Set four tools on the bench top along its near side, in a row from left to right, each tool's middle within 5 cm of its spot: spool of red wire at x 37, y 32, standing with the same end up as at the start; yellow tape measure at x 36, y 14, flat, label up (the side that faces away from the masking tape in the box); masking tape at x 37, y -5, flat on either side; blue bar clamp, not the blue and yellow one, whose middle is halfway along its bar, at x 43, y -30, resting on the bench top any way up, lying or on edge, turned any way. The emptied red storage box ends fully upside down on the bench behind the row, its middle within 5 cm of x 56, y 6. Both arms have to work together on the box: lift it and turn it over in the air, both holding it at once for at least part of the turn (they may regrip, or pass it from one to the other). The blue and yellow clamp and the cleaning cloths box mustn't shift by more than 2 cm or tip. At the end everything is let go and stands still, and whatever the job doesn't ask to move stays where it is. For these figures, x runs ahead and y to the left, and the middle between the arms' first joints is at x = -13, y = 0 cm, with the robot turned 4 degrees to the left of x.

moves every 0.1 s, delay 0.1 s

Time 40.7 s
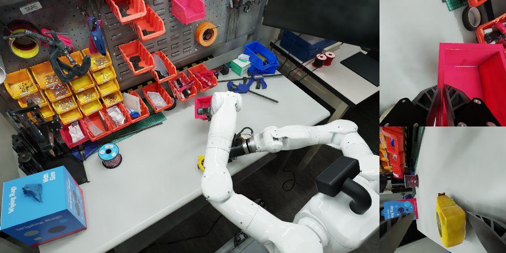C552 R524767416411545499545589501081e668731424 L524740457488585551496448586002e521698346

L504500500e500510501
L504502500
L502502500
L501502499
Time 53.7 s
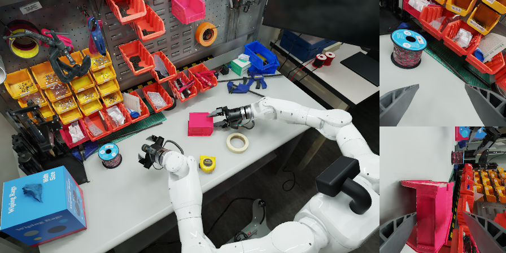C552 R524762469405531496469405499074e658719428 L444751419439550561546459579071e507725298

R500504498 L468503489490501510505
R500504499 L466502488489501510500
R499503499 L470503490490502508505
R499502498 L474502491492501507500
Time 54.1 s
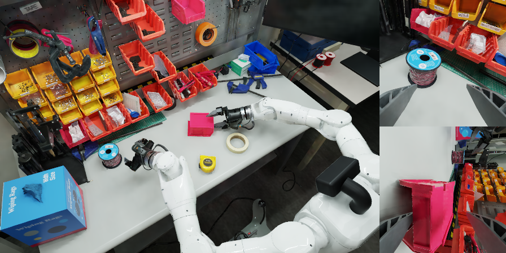C552 R524763469405530496470405499080e658720428 L429751414432549555553481583077e507723300

R500502498 L480502492493500506500
R500502498 L490502496496501503500
R500502498 L491502497497501502500
L489502496496500503500
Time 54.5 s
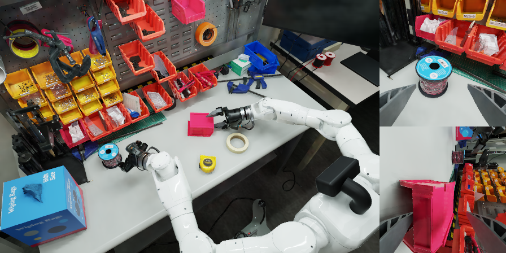C552 R524763469405531496469405499080e658720428 L423752412429548552554490583079e506722302

L490501496496500503500
L493501498497501502500
L493501498498501502500
L493502498498501502500
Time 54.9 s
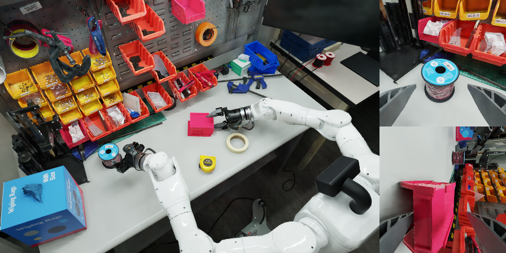C552 R524764469405531496469405499080e658720428 L419752410428548550555496583079e506721303

L494502498498500502500
L494501497497500502500
L497501499
hold
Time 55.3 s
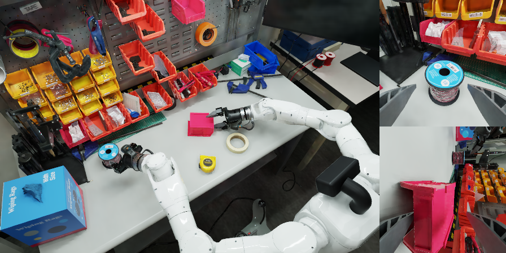C552 R524764469405531496469405499080e658720428 L417752410427547549555499583079e506721303

hold
hold
R512500501 L489505510501501502487
R525500502 L478508518503501504487
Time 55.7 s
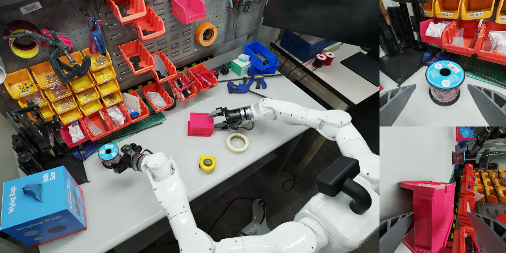C552 R525763468405531496469405499080e659720428 L416752410426546549556500583076e506721305

R526487503497504500500 L474512520503501504478
R519473501494507500500 L473511519502500504484
R515464504492509501500 L476512515502500503482
R515465510490512501500 L479512513502500502489
